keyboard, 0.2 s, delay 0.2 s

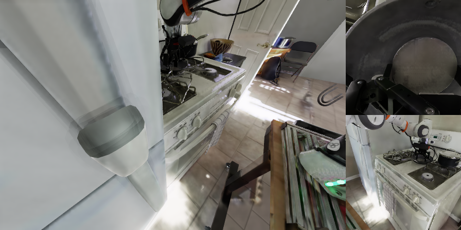R 1 265 669, 0 100 -1, -49 0 -87, 88. Camera 276, 2 70 72, 100 -2 0

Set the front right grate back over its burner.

> a1 r29 s1
